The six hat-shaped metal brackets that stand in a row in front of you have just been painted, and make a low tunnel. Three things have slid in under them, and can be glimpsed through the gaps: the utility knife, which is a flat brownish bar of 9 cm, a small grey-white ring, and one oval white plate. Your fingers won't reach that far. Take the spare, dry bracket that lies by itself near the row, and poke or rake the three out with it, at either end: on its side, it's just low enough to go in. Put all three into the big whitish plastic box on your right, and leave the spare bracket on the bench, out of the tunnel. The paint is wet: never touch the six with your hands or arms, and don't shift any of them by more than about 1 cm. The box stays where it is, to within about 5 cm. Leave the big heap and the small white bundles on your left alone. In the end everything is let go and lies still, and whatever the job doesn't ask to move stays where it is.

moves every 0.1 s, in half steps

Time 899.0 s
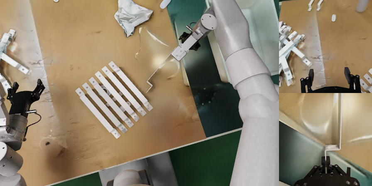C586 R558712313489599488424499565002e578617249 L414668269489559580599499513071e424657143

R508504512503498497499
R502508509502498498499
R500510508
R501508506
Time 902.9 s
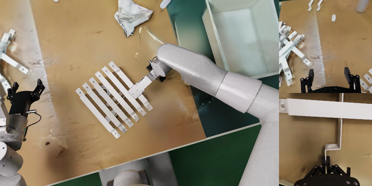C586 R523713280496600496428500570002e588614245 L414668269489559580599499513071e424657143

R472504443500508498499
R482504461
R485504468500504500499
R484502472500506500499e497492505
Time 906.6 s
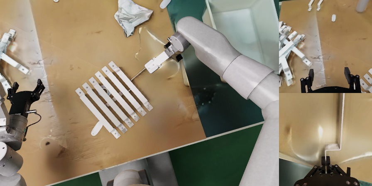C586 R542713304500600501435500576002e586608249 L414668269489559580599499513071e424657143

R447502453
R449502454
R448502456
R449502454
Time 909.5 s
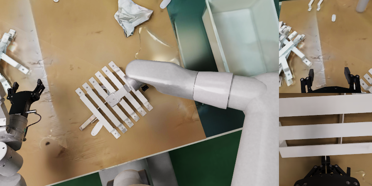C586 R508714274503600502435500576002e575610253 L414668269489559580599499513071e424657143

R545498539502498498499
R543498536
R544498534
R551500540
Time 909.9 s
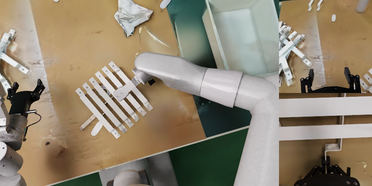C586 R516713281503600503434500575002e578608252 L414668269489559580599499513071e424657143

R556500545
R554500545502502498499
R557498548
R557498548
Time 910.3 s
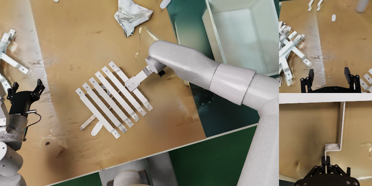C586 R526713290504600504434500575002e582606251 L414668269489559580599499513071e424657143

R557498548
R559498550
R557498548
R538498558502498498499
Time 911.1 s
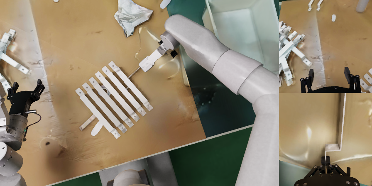C586 R536713310505600505430500571002e578606253 L414668269489559580599499513071e424657143

R464500535500490500499
R459500528502490500499
R448500531500486500499
R438502505500490500499
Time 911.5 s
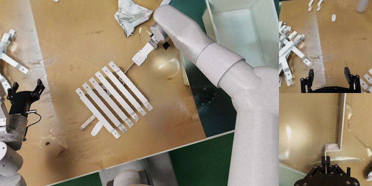C586 R527713316505600506425500566002e567608255 L414668269489559580599499513071e424657143

R436502474
R444502457
R444502455
R444500455500498500499
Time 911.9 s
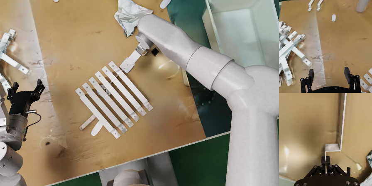C586 R517713309505600506425500566002e564609256 L414668269489559580599499513071e424657143

R444500455
R446500455
R449500454500500500499
R452500450500502500499
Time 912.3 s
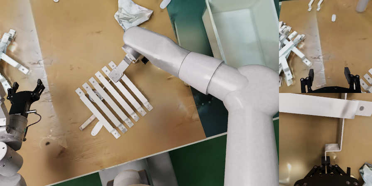C586 R507713300506600507425500566002e562609256 L414668269489559580599499513071e424657143

R453502444500502500499
R455502443500502500499
R455502443500504498499
R465502453e481494504
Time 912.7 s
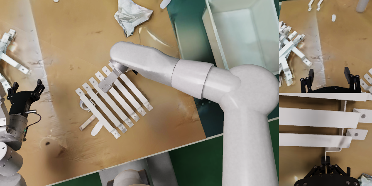C586 R499713291507599508427500569002e559610256 L414668269489559580599499513071e424657143

R471502463e483492504
R507498508502498498499
R528498539502496498499
R554498553
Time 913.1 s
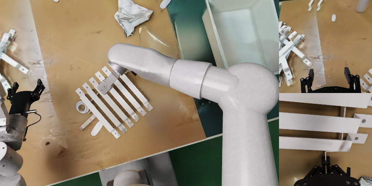C586 R500714291507599508426500567002e558608257 L414668269489559580599499513071e424657143

R562498551502502498499
R556498541
R558500533502504498499
R567500531502506498499
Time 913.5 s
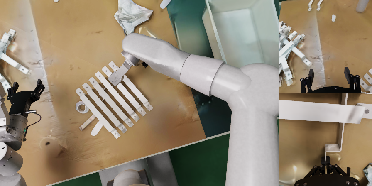C586 R511714299508599509427500569002e564607256 L414668269489559580599499513071e424657143

R571500530500508498499
R569498532500506498499
R568498534500506500499
R566500535
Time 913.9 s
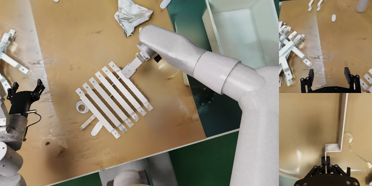C586 R523713305509599509430500571002e570606255 L414668269489559580599499513071e424657143

R568500536502506500499
R570500536
R568500534500504498499
R568500534500506498499
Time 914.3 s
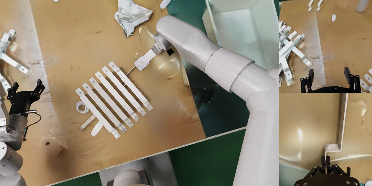C586 R534713311509599509431499573002e574605254 L414668269489559580599499513071e424657143

R566502533
R563502530500506500499
R541502517
R532502513
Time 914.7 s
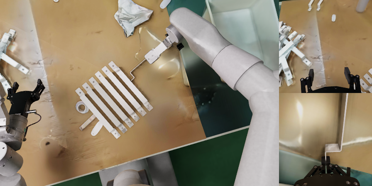C586 R545713317510599509434499575002e576605254 L414668269489559580599499513071e424657143

R532502513
R534502514
R528502512
R523502509500502500499
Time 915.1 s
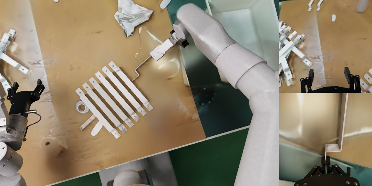C586 R550713320509599509434499575002e576606253 L414668269489559580599499513071e424657143

R519502506
R516504503
R516502503
R516502503498502500499
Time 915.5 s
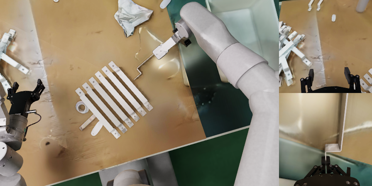C586 R553713321510599509434499575002e577606253 L414668269489559580599499513071e424657143

R515502505
R510502502
hold
hold
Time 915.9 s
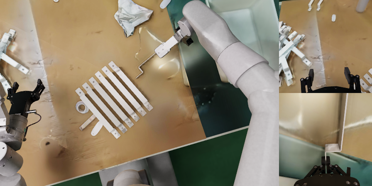C586 R555713322510599509435500576002e576606253 L414668269489559580599499513071e424657143

hold
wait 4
R500500500500500500521
R500500500500500500521
R500500500500500500517
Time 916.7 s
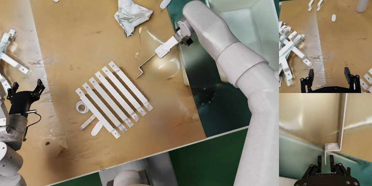C586 R555714322510599509435500576018e576606253 L414668269489559580599499513071e424657143

hold
hold
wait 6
R495472495 L500488500
R488442489 L500476500
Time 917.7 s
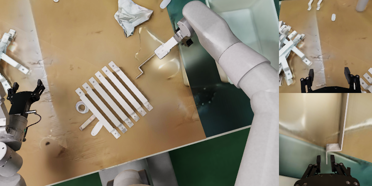C586 R554711320510599508435501576021e578605253 L414667269490560580599500513071e424657144

R491440496 L500474502
R475460482 L500476502
R457474462 L500478502e482494508
R447474451 L497474503e477494509
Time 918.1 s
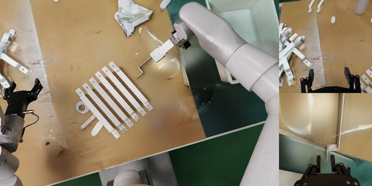C586 R548704314510599508435500576021e583600252 L414662269490559580599499514071e423657146

R466480470 L496482501
R466482470 L500482500
R458480460 L498478500
R445478451 L500474502e474490508
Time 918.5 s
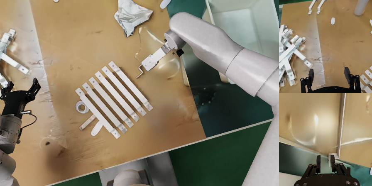C586 R541701306510599508435500576021e585598251 L414659269490559580599499514071e420657148

R464482469 L498482502
R464484467502498500520 L498482502
R456484459500498500520 L502480502
R446486449500496502514e488482508 L500474502
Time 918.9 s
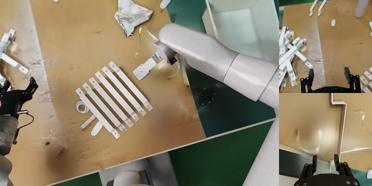C586 R533698298510599508435500576039e585596251 L414655269490559580599499514071e416655149

R460488469e488480508 L500482500
R462490469500496500500 L500482500
R452490459500496502500 L502482500e472486506
R443492444497494503500 L500476502
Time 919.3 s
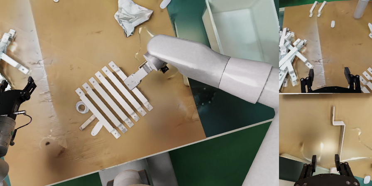C586 R525697289509599507433500574041e583594253 L414652269490559580599499514071e411653150

R459492464 L498482502
R459496464500496502500 L500490502e472482498
R453498455498496502500 Le465476492
R443498444495494503500e469494511
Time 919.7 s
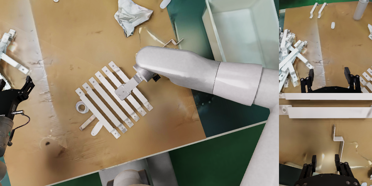C586 R516697280507600506432501573041e580594254 L414650269490559580599499514071e406650150

R459498462497496503500e475488511
R462496467500494502500 Le471478493
R454496459500494502500 Le457468490
R442498446497492503500 L496502499
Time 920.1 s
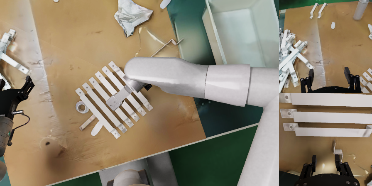C586 R508696272505600504429501571041e575594256 L414650269489559580599500513071e402646149

R459498462497494503500
R459498462 Le461466491
R451498454500496502500 Le451456491
R441500442497492503500 L495502497
